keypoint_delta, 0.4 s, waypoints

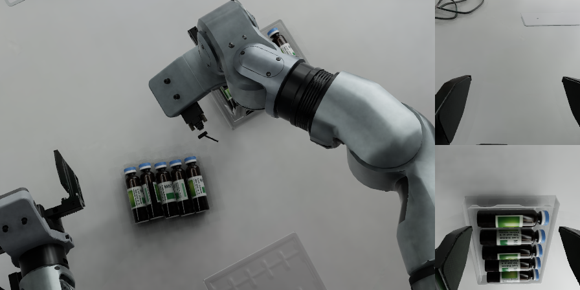R 11 805 237, -1 100 2, -49 -2 87, 75. L -223 776 119, -33 32 89, 94 -3 35, 82. Camera 848, 0 98 19, 100 0 0

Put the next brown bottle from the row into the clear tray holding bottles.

R517443491504499494496500505 L500500500
